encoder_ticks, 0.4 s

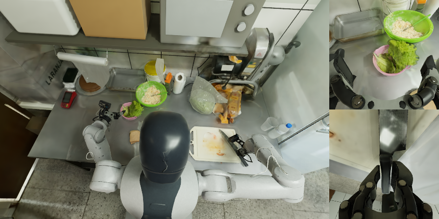R joints 96 -21 -126 -98 -4 -25 45, 259 -552 42, -1 0 -100, 50 -86 -1, 20. L joints 83 -83 -123 -127 50 -33 -62, 457 344 255, 93 -27 -26, -28 -96 -2, 121. Camera -81 -15 1167, 51 3 -86, 7 -100 1
3143,1809,613,931,1997,1762,2565,20,2991,1099,647,605,2617,1668,1338,121

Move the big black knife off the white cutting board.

3134,1775,614,922,2017,1757,2552,0,2991,1099,647,605,2617,1668,1338,121
